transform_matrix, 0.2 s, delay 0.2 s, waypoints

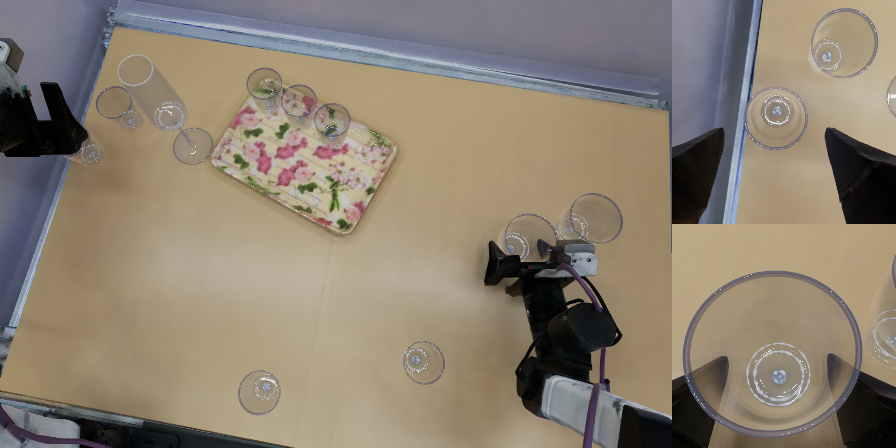R 426 -296 37, 95 18 -24, 18 -98 -1, 79. L 470 490 119, 67 12 -73, 17 -99 0, 82. Camera 234 -11 757, 24 4 -97, 16 -99 0
right matrix: 0.237 0.183 0.954 0.426 0.037 -0.983 0.179 -0.296 0.971 -0.007 -0.240 0.037; gripper: 0.079
left matrix: 0.719 0.168 0.675 0.470 0.121 -0.986 0.116 0.490 0.685 -0.002 -0.729 0.119; gripper: 0.082

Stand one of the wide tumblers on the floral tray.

right matrix: 0.243 0.175 0.954 0.427 0.035 -0.985 0.172 -0.296 0.970 -0.009 -0.245 0.037; gripper: 0.051
left matrix: 0.718 0.167 0.675 0.469 0.121 -0.986 0.115 0.489 0.685 -0.001 -0.729 0.118; gripper: 0.083
